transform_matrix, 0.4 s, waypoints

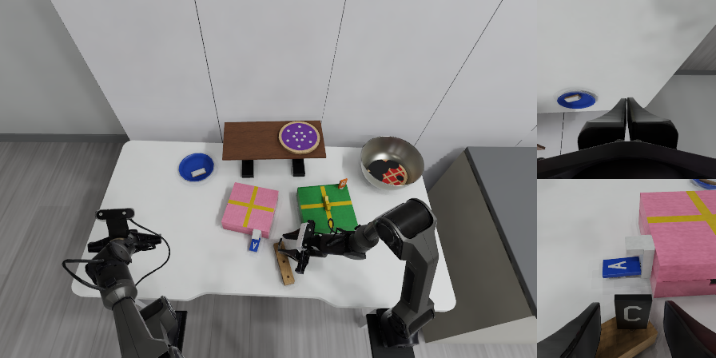R 227 -18 65, 27 84 -46, 95 -30 1, 44. L 203 393 199, 59 21 -78, -18 97 13, 0. Camera -131 37 982, 54 -1 -84, -1 -100 0
right matrix: 0.135 0.953 0.270 0.227 0.445 -0.301 0.843 -0.018 0.885 0.007 -0.465 0.065; gripper: 0.044
left matrix: -0.786 -0.177 0.592 0.203 -0.057 0.975 0.215 0.393 -0.615 0.135 -0.777 0.199; gripper: 0.000

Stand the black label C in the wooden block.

right matrix: 0.143 0.953 0.266 0.209 0.452 -0.302 0.839 -0.073 0.880 0.000 -0.475 0.115
left matrix: -0.786 -0.176 0.593 0.203 -0.057 0.975 0.215 0.393 -0.616 0.135 -0.776 0.199
